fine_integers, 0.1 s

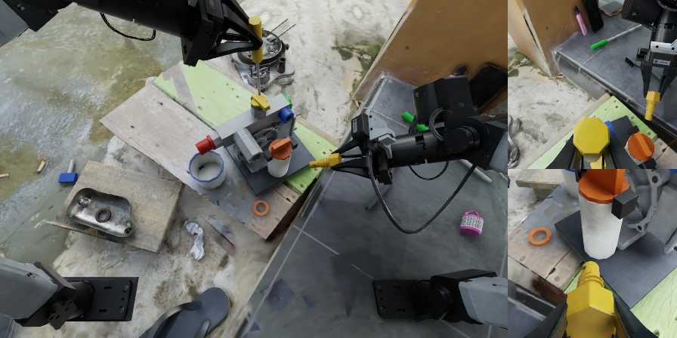R 259 -175 254, 9 81 -57, 99 -12 -1, 28. L 348 3 465, 20 -84 -51, -98 -18 -8, 15. Camera 54 0 692, 39 0 -92, 0 -100 0
25877,-17468,25391,-17541,-15531,-9043,2782,34815,287,46465,17443,-15224,10803,1543

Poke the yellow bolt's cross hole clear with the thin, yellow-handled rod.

25863,-17450,25408,-17525,-15528,-9049,0,33537,223,46917,17202,-15071,10368,0
